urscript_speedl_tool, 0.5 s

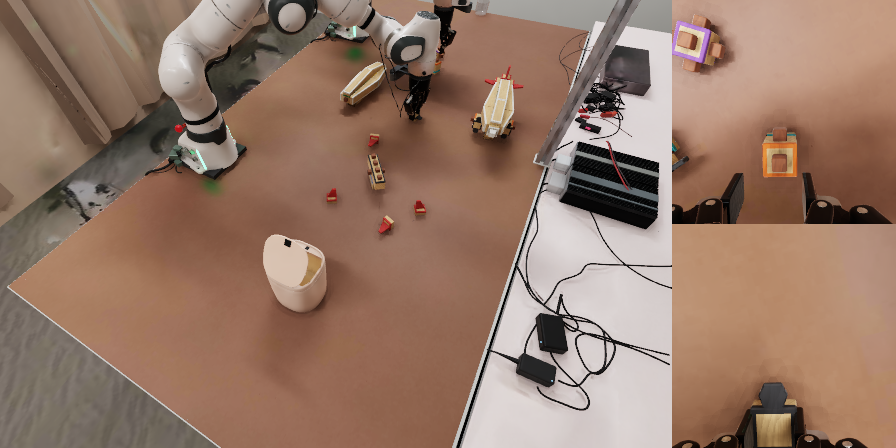R 267 833 1175, 1 100 0, 67 -1 74, 31. L 394 748 1501, 3 100 1, 58 -1 -81, 45. Camera 848, -3 78 62, 100 3 0

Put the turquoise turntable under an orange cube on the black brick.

speedl(in_tool([0.000, -0.001, 0.000, 0.00, 0.00, 0.00]), a=5) # right
rq_move(254) # right
speedl(in_tool([-0.001, 0.001, 0.000, 0.01, -0.01, 0.00]), a=5) # left
rq_move(128) # left
